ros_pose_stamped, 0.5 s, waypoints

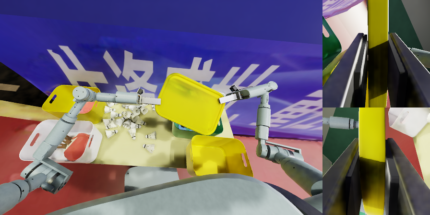R 430 -398 413, -10 99 -11, 49 -5 -87, 13. L 467 -80 417, -20 -98 -6, -50 5 87, 12. Base. Head -11 58. Camera 170 -13 850, 51 -15 -85, -18 -98 6
right_pose: {position: {x: 0.4303, y: -0.3980, z: 0.4132}, orientation: {x: -0.712, y: -0.220, z: -0.133, w: 0.653}}
right_gripper: {position: 0.0126}
left_pose: {position: {x: 0.4668, y: -0.0798, z: 0.4167}, orientation: {x: 0.681, y: -0.255, z: 0.109, w: 0.678}}
left_gripper: {position: 0.0124}
base: {forward: 0.0000, left: 0.0000, turn_left: 0.000}
head: {pan: -0.193, tilt: 1.012}

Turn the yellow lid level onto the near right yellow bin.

right_pose: {position: {x: 0.4300, y: -0.3986, z: 0.4148}, orientation: {x: -0.712, y: -0.099, z: -0.009, w: 0.695}}
right_gripper: {position: 0.0085}
left_pose: {position: {x: 0.4672, y: -0.0805, z: 0.4165}, orientation: {x: 0.701, y: -0.133, z: -0.019, w: 0.700}}
left_gripper: {position: 0.0000}
base: {forward: 0.0000, left: 0.0000, turn_left: 0.001}
head: {pan: -0.192, tilt: 1.011}
